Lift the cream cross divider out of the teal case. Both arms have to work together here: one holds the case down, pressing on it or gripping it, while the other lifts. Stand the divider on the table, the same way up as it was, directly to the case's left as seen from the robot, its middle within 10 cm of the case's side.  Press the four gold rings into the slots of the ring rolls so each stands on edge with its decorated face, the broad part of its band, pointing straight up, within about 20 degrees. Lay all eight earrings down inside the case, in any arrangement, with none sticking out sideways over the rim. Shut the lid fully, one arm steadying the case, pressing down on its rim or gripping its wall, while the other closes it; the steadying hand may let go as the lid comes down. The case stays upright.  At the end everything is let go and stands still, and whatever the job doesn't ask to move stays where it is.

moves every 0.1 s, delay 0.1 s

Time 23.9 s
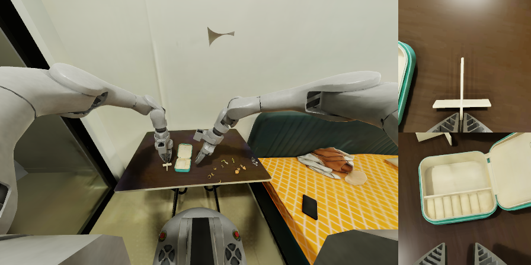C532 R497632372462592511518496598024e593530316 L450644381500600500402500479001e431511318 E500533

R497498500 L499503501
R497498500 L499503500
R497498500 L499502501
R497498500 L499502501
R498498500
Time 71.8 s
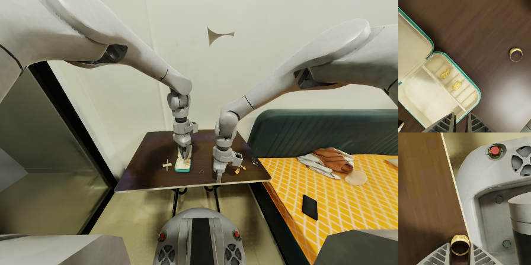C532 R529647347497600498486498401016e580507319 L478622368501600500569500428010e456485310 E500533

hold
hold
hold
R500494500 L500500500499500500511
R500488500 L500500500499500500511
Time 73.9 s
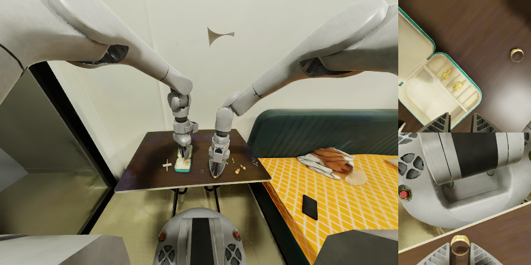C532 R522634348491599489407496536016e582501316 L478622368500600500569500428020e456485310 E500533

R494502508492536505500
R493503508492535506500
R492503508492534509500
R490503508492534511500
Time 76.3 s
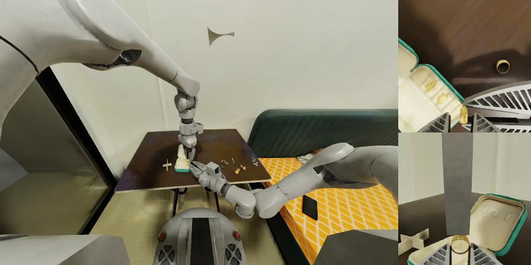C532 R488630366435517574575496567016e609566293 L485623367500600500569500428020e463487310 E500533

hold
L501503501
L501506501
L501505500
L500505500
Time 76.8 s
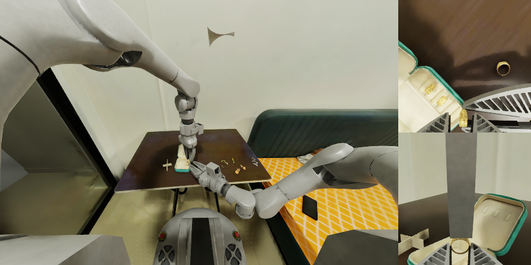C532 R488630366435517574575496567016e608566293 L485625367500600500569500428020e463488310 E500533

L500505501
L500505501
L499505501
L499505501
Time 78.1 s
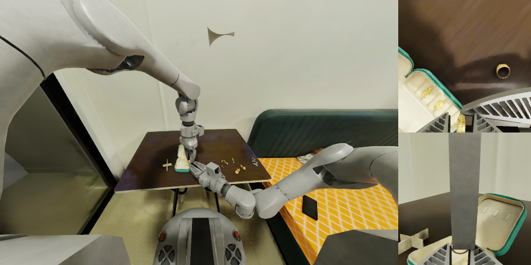C532 R489630366435517574575496566016e608566293 L486627368501600500569500428013e463489311 E500533

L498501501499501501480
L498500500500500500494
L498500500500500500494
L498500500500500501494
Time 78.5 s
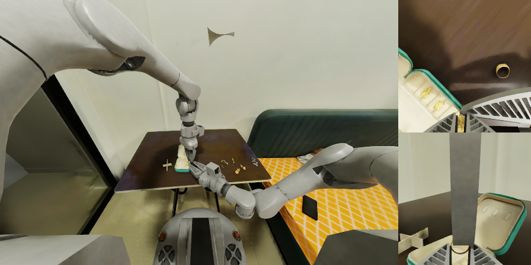C532 R488631366435517574575496566016e608566293 L486627368501600500569499427007e464490311 E500533

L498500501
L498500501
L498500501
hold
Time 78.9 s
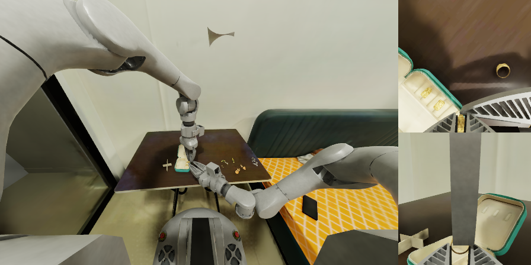C532 R489630366435517574575496566016e608566293 L486627368500600500569500427007e464490311 E500533

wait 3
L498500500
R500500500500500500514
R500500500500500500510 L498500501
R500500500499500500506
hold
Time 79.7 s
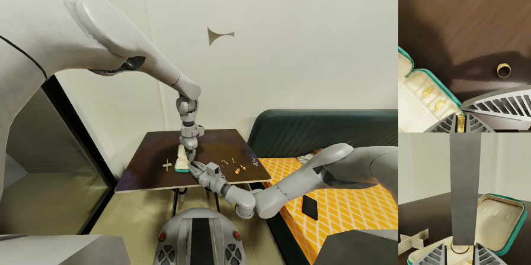C532 R488630366435517574575497567025e608566293 L486627368500600500569500427007e464490311 E500533

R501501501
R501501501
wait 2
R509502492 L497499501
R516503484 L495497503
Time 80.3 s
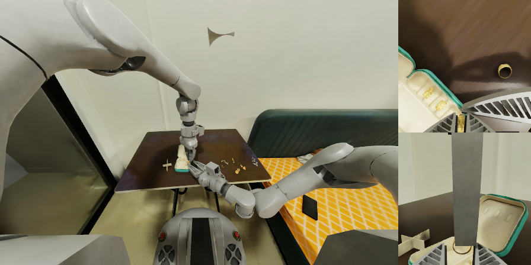C532 R489630365435517574574497567025e611563293 L485627368499600500569500427007e464490311 E500533

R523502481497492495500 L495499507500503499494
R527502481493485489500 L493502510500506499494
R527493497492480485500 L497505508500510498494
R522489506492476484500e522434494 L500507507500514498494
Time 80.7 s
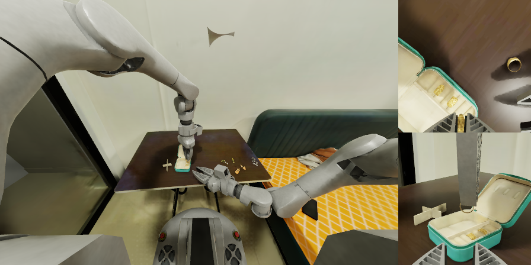C532 R498634355425534557559496581025e619550290 L482627371499600500562501421007e463490311 E500533

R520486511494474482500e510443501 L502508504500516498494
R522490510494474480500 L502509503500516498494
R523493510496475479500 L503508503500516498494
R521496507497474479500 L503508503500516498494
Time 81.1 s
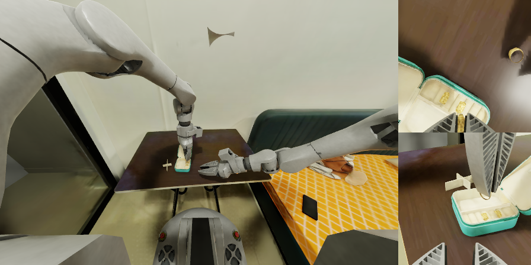C532 R506631356423562518518495598025e618527295 L481631374500600501539501408007e461492312 E500533

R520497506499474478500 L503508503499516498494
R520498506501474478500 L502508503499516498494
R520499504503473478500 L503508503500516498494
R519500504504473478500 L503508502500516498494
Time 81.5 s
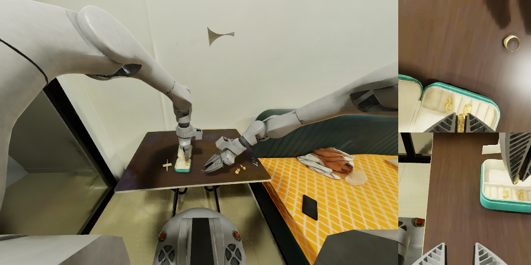C532 R513631356440580495484494599025e608516305 L481633376501600500520500402007e461493313 E500533

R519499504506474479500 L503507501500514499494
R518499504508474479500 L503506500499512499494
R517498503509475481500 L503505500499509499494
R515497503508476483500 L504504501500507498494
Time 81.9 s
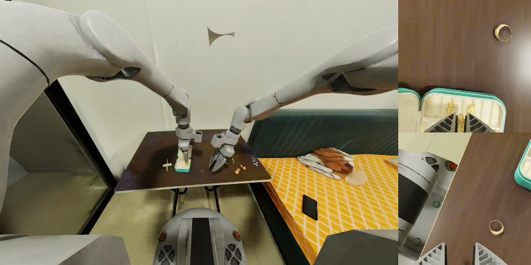C532 R522631356473595487444495583025e594506313 L481636377501600500502500400007e460494314 E500533

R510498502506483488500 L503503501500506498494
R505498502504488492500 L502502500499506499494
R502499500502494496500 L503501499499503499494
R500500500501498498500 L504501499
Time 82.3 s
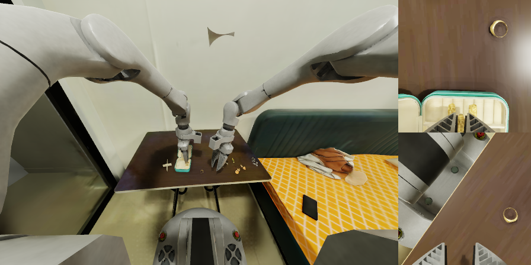C532 R524630357484598489433497574025e588502315 L481636378502600500497500400007e460495314 E500533

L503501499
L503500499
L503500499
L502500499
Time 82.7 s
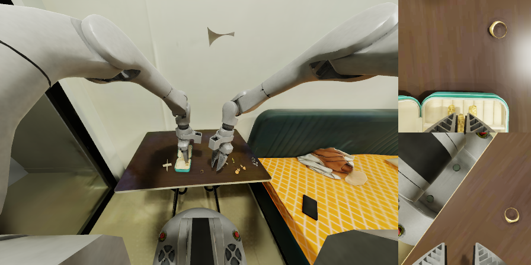C532 R524630357485598489433498574025e587502315 L481636378502600499497500400007e460495314 E500533

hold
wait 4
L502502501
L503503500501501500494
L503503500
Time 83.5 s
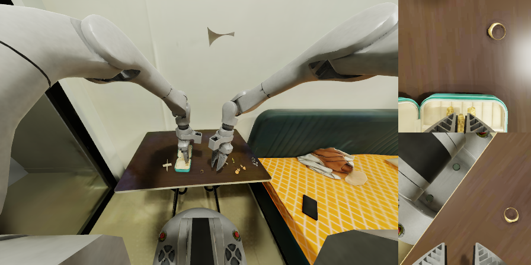C532 R524630357485598490433497574025e587502315 L482637378502600500496500400007e460495314 E500533

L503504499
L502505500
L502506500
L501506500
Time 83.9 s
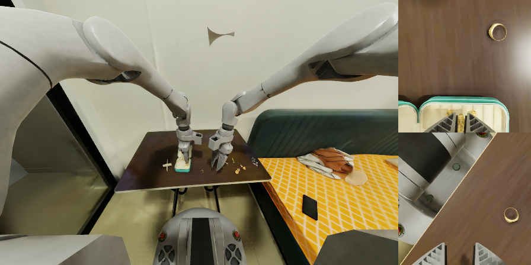C532 R524630357485598490433497574025e587502315 L482639377502600500496500400007e460496314 E500533

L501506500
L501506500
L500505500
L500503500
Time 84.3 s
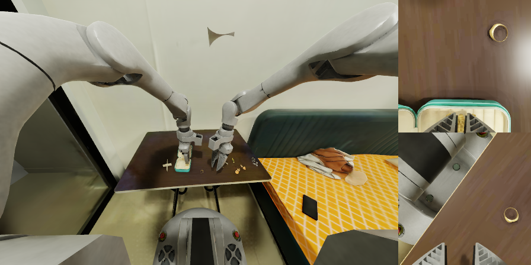C532 R524630357485598490433497574025e587502315 L483640377503600500496500400007e461497315 E500533

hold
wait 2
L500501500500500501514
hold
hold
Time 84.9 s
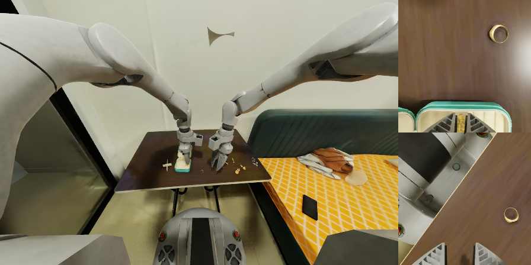C532 R524630357485598490433497574025e587502315 L483641377502600500495500400018e461497315 E500533

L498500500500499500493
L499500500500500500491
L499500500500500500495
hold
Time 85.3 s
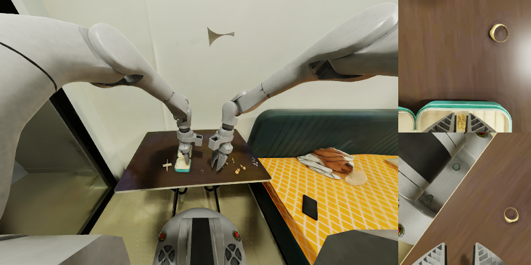C532 R524630357485598490433497574025e587502315 L483641377502600500496500400009e461497315 E500533

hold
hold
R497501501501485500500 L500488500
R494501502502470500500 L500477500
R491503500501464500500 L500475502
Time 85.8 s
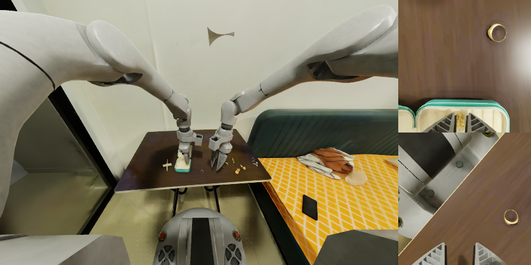C532 R523630358487599489419496558025e584504316 L482637377502600500495500400009e460495314 E500533

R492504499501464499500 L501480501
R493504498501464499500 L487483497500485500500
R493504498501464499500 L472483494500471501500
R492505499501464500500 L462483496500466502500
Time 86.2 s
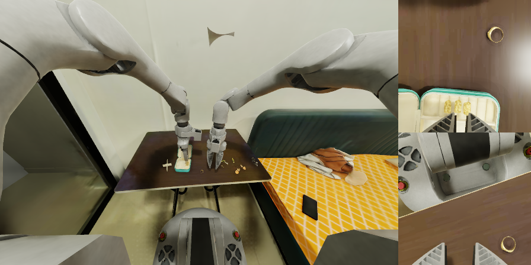C532 R521631358496599488400497509025e575511320 L477630375502600500516500401009e457489312 E500533

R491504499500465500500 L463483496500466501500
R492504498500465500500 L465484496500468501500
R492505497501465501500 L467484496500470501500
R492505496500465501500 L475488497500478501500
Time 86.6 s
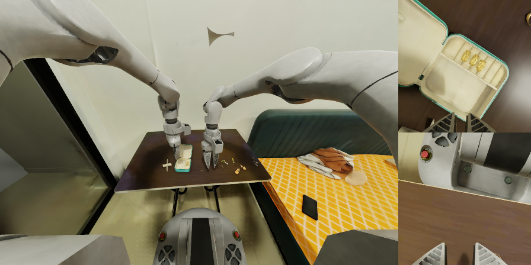C532 R518632359501600491409498458025e566519323 L463625371501600500559499419009e451485310 E500533

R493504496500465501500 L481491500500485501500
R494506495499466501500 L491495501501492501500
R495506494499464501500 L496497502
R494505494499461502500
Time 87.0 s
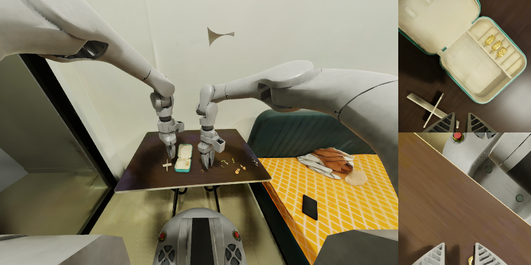C532 R515633360504600495437498423025e562524323 L458623371499600500569501427009e448484309 E500533

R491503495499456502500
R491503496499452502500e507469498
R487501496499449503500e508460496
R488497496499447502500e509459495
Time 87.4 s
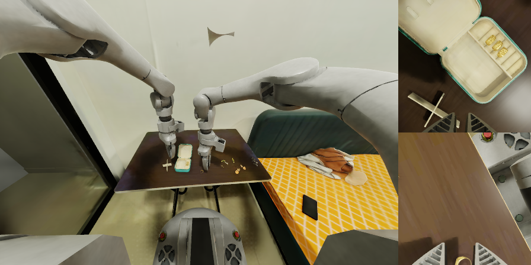C532 R513635361503600497480498402025e563520323 L458622371499600501569501428009e448483309 E500533

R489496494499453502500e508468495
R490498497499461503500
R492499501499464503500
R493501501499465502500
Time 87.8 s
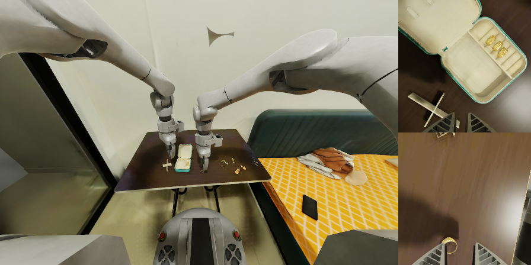C532 R509635361502600498542497409025e566510322 L458622371499600501569501428009e448483309 E500533

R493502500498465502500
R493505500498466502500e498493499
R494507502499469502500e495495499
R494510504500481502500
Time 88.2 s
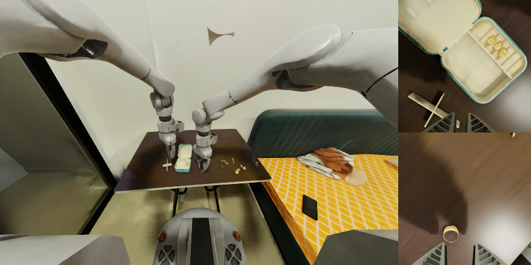C532 R507637361501600497580497440025e567509321 L458622371499600501569501428009e448483309 E500533

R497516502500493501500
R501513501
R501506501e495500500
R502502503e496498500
